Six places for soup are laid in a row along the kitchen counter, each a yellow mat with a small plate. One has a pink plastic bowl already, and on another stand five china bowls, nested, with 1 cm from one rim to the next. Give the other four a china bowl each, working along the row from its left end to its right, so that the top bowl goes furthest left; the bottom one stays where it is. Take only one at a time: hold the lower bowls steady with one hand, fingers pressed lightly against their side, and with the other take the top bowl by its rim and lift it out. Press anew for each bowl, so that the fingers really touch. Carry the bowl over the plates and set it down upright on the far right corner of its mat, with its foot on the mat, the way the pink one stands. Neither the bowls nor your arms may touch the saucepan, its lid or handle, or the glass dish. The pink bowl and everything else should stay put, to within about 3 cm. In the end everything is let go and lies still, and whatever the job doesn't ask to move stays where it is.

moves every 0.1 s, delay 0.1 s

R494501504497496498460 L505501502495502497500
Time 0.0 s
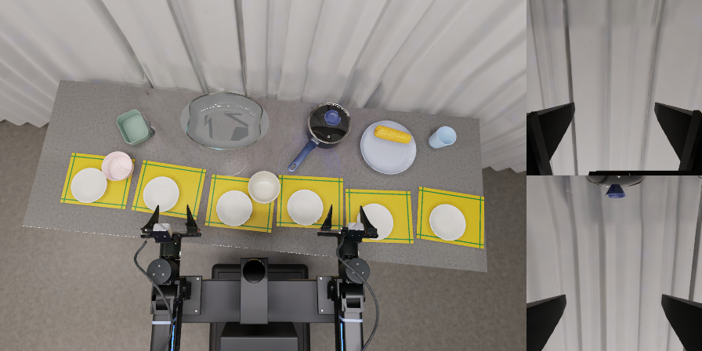C577 R565739277503509600400499503085 L437735276498507600400504497085

R489503507495492496460 L510501504490504494500
R479504514493485493460 L519502508482507489500
R472505519491480491460 L526504511476508485500
R464511524491474490460 L532509515471507483500
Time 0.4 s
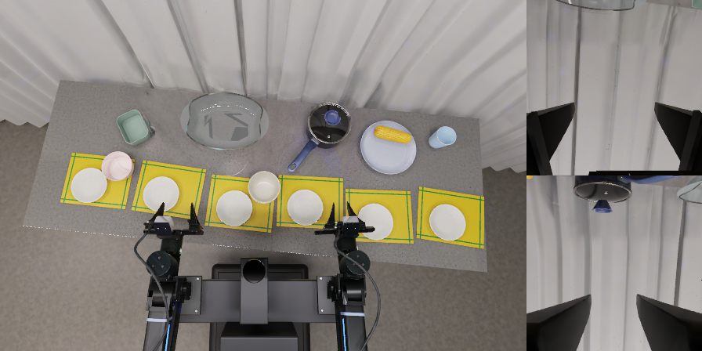C577 R560743280492520598400504491032 L442735278505523597401513502085

R460515528491471490476 L535514517467506483500
R458525528492468492500 L539520519465504485500
R458531527494467494500 L541524519464502486500
R460541520495468497500 L544532517463500489500
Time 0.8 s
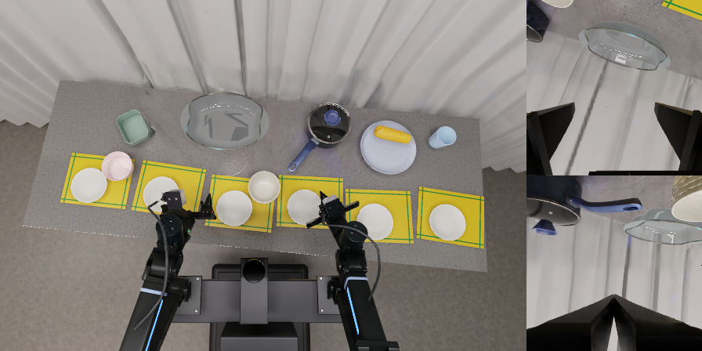C577 R548751289466536587409509460000 L453739284519554582405531502085

R463545516497468499500 L545537516462498491500
R466549507498470501500 L547546511462496494500
R468552499499472503500 L547552508462494497500
R471554492500476505500 L545558502465494501500
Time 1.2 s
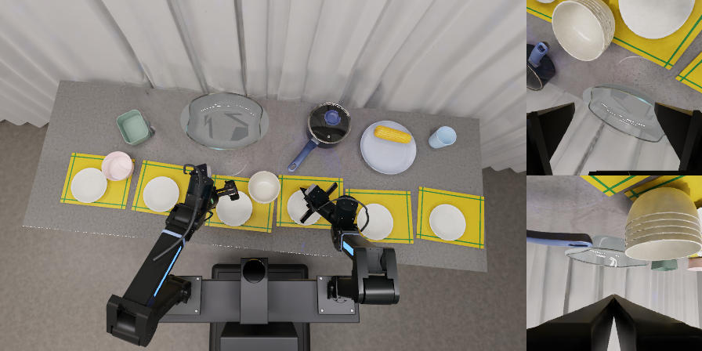C577 R534773295434545560434502425000 L473755292528586542410538480085

R473554490501478506500 L541561499470494503500
R477547492502485505500 L532559498480495503500
R481540494502490503500 L524554500488496503500
R486528497502495502500 L516540503495497502500
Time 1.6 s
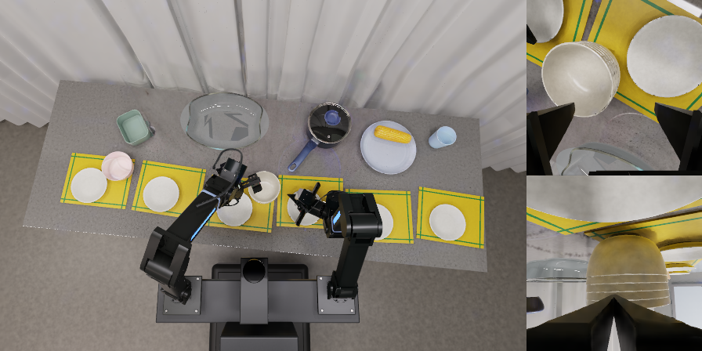C577 R526792292420542543451497413000 L487775292525596513411528465085

R490520498501497501500 L511529504
R494511498 L505515504
R497505497 L501507502
R498503496 L499503501
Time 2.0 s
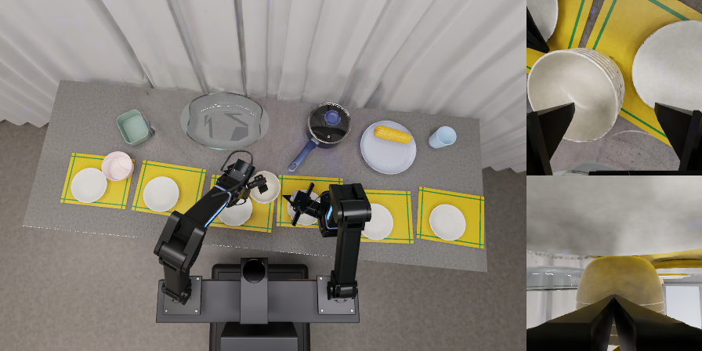C577 R522800293418540541455499410000 L492787293524597509411525462085

R498503495 L499503500
R499503496 L499503500
R499503496 L498504499
R499503496 L498503499
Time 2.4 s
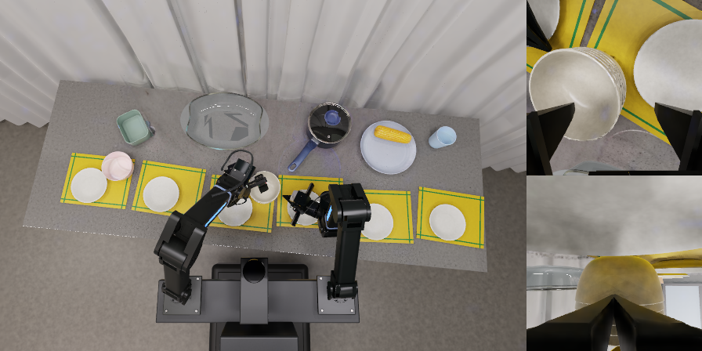C577 R522800292418540541456499410000 L492786294524597510411526462085

R500502497 L498502500
L499502500
hold
hold
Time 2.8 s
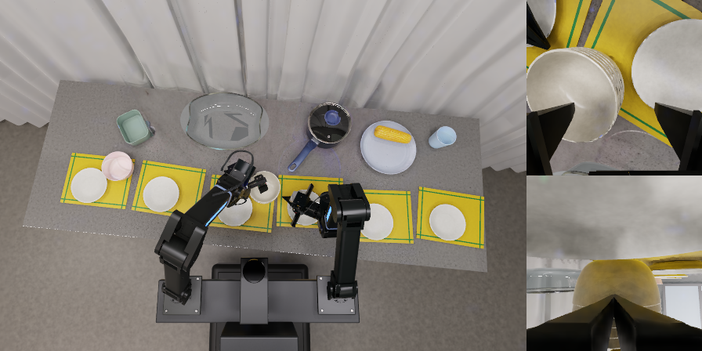C577 R521801292418540540456498410000 L492787293523597510411525462085

hold
hold
R495500502 L500503500501500500460
R489501503 L500506500502500499460
R488501503 L500505500502500499460
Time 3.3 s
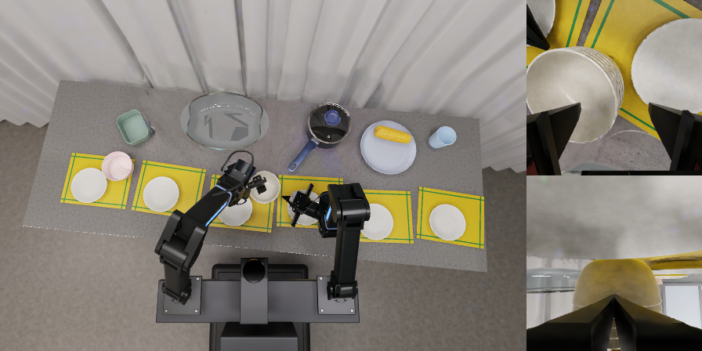C577 R520801292417540540456498410000 L491788293523597510411525462063

R490501504 L501502501501500499460
R493501504 L501500501501500500460
R495501502 L501500500500500500475
R497500501 L501499501500500500494
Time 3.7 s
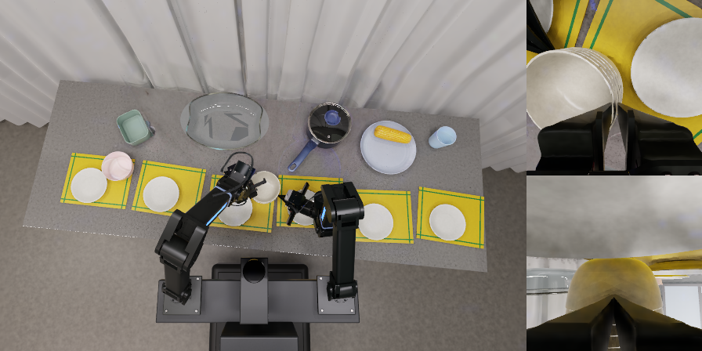C577 R517801293418540540456498410000 L491789293523597511411525462006

R497499502
R497499502
R497499501
R497498501
R497498501
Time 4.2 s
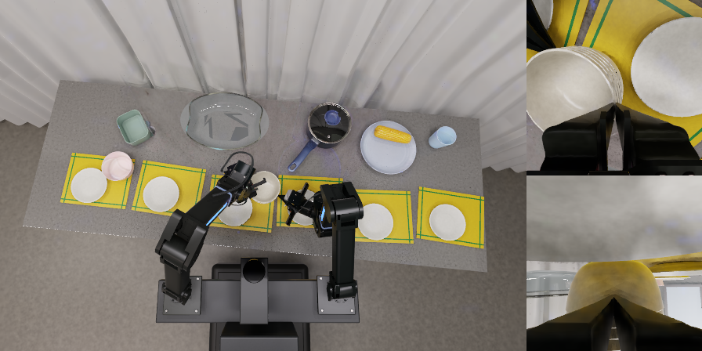C577 R517802293418541540455497411000 L491789294522597511411525461002

R498498501 L501498499
R498498501 L501496499
R498498501 L501493499
R498498501 L501491499
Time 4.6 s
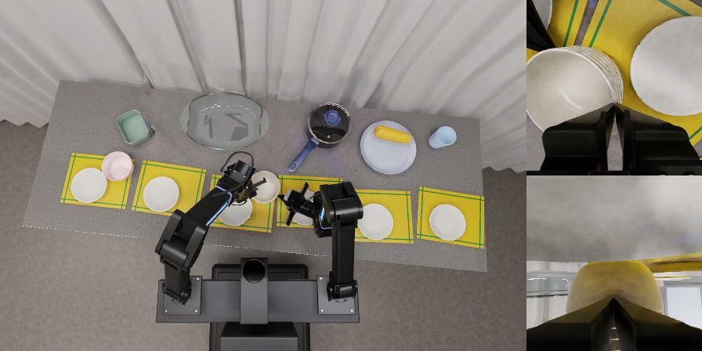C577 R517802293418541540455498411000 L491789294522597511411524461001

L502492499
L503495499
L503496500
L503496500
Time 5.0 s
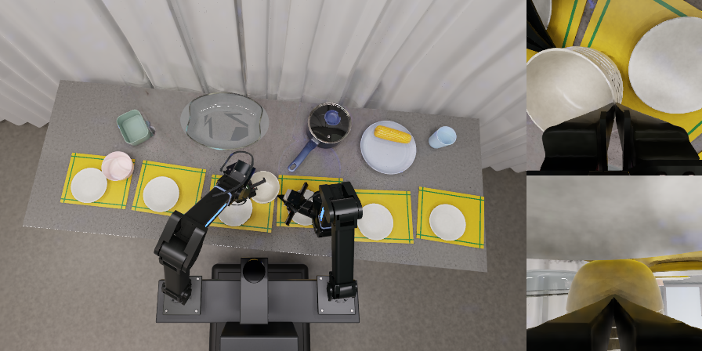C577 R516802293418541540455498411000 L491787293521597511411524461001

L503496500
L503496500
L503497500
L503498500
L503498500
L502499500
hold
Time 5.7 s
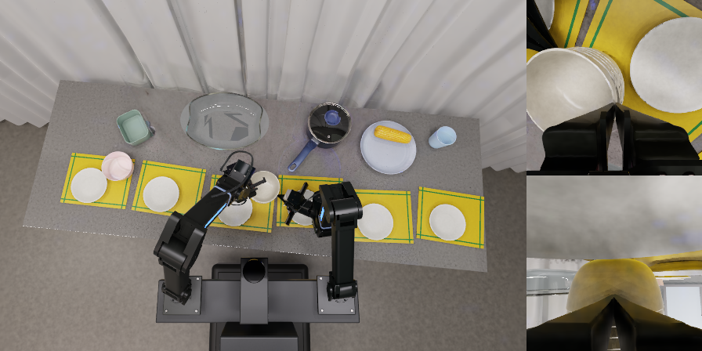C577 R516801293418541540455498411000 L491787294521597511411524461001

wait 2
L501489500
L501479500
R499500500 L498467499499500499499
L493463498
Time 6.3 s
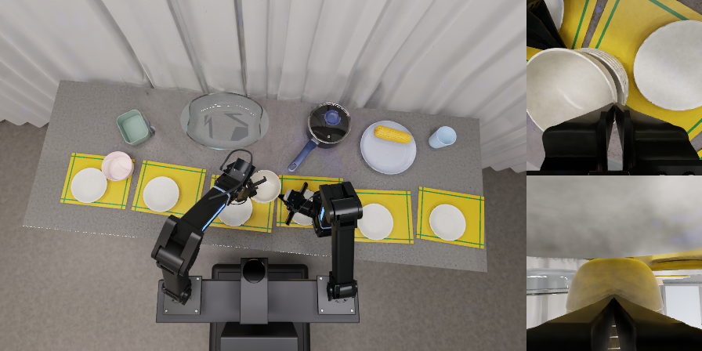C577 R516801293418540540456498410000 L492781293524596510411526462001

L478472493499495502499
L466483488500491503499
L451495479499486504499
L441499475499482503499
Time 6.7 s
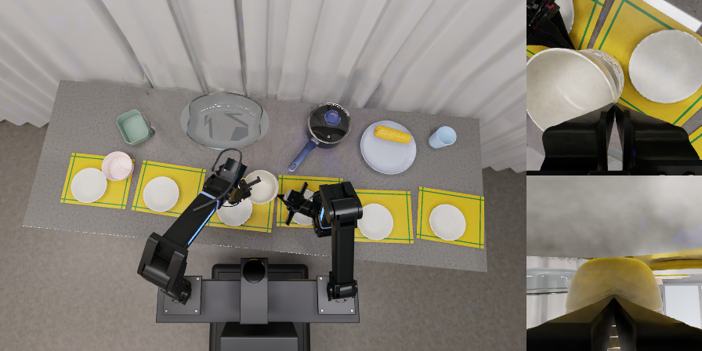C577 R516801293417540540456498410000 L485771289526596510414528457001

R503501499 L434504483500480503499
R506501498 L432507493501480503499
R509501497 L432514508502481503499
R512502496 L432519518502481503499
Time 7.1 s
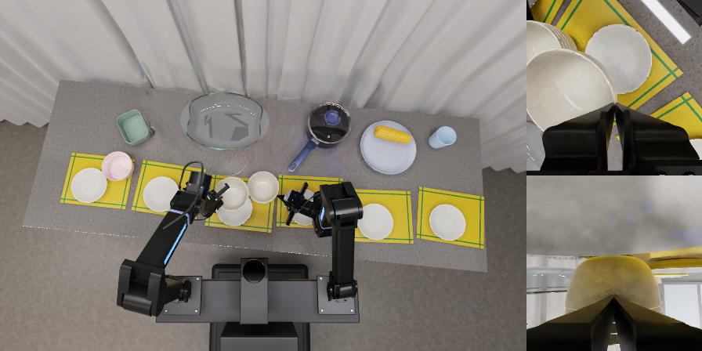C577 R516801293417540539456498410000 L465771281523596513425526439001

R511503495 L436524529502481503499
R510504495 L439527534501481503499
R507504496 L445527535501484502499
R505504497 L449527534502486502499
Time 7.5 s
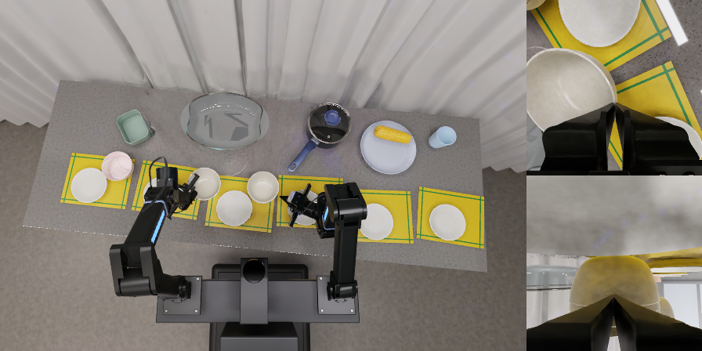C577 R519800292417539540456499410000 L440781291518597519445526421001

R504504498 L463532524501492503499
R504504499 L474536516500497503499
R503504499 L485532507
R503504498 L490525503
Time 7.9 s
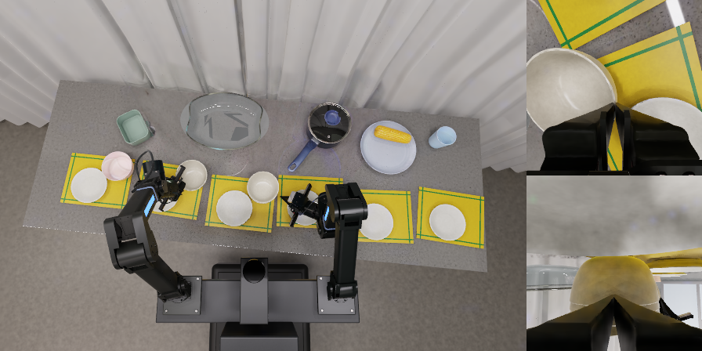C577 R519800292417539540457499410000 L429791299517596521452526416001

R503503499 L493516502501499503499
R502503500 L494513500500499503499
R501502500 L494508500
L494505499
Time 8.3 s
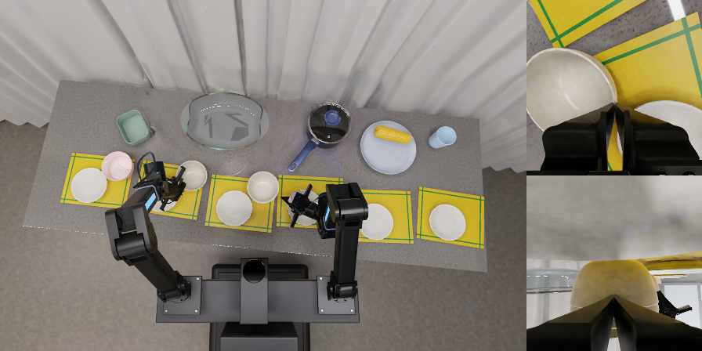C577 R520801291417540540456498410000 L427798300517596521452527416001

L494503499
L494503499
L494503499
L494504498
L495503498
L496503499
L496503498
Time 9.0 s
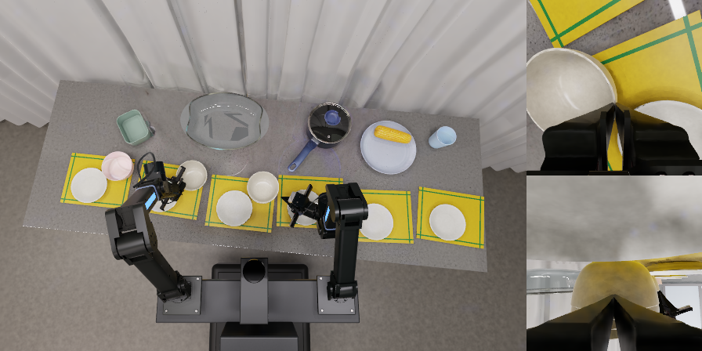C577 R520801291418540540456498410000 L427798300517596522452527417001

L496503498
R501497500498503500540 L496502498499499502529
R501494500496505500540 L496501498499499502529
R502488501492509500540 L497491495499499500520
R503485502489512500540 L499480493
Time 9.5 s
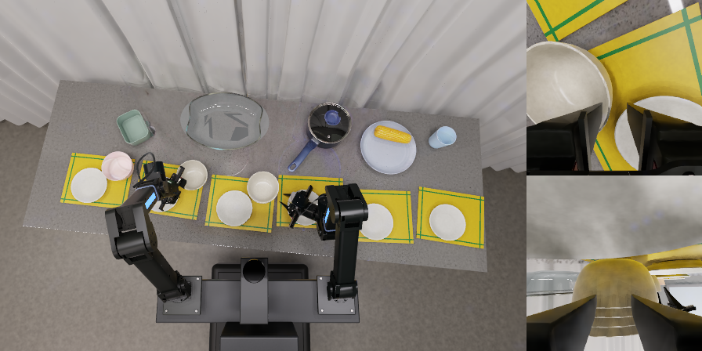C577 R520800291419542542452495412037 L426799300513597522452526416027

R504483500485516500540 L502468491502503499500
R505482499482519500526 L506463488503506499500
R505482499480521500510 L517472488508512500500
R505484499479522500500 L526483488512518500500
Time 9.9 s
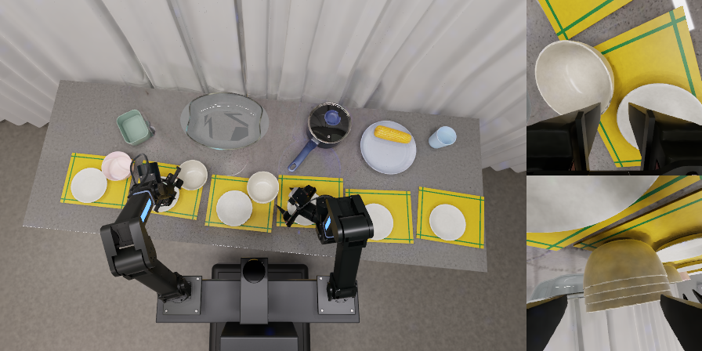C577 R521792291429550549436482425084 L425788297512596526449528419029

R503489498479522500500 L538493491517525501500
R502493498479522500500 L543495496522528501500
R501496499479522500500 L546497497524530502500
R500497500479522500500 L546496498525531502500
